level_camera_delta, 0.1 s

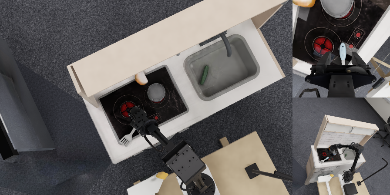R -6 1378 92, -1 100 1, 81 2 -59, 53. Camera 1498, 1 99 12, 100 -1 0

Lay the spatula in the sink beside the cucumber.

R497518493499499500493
